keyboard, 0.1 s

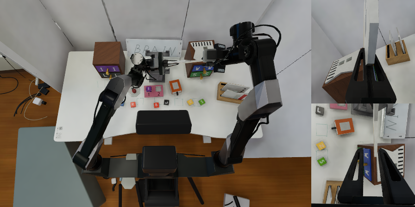R 206 626 396, -55 77 32, -1 -38 92, 24. L 97 722 449, 98 -19 -4, 5 47 -88, 6. Camera 983, 0 95 32, 100 0 0

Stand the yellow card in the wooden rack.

R> a3 r5 s1 i1 q1 j1 x1 L> d4 f1 s2 x6
